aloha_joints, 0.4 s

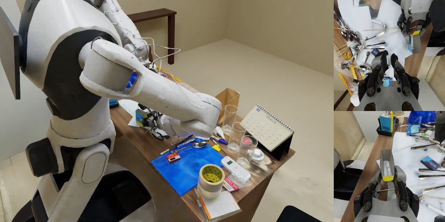R joints -25 -55 -27 -84 -54 -21 -23, 241 37 57, -16 91 -38, 99 17 0, 28. L joints -21 -60 47 -113 15 -5 -26, 321 77 139, 5 -34 -94, -100 -3 -5, 7. Camera -190 -734 784, 48 63 -61, 80 -60 0
[-0.366, -1.043, 0.826, -1.965, 0.255, -0.083, -0.447, 0.06, -0.445, -0.958, -0.472, -1.473, -0.947, -0.367, -0.408, 0.23]

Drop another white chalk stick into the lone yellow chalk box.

[-0.289, -0.945, 0.779, -2.154, 0.240, 0.162, -0.443, 0.00, -0.445, -0.958, -0.472, -1.473, -0.947, -0.367, -0.408, 0.20]
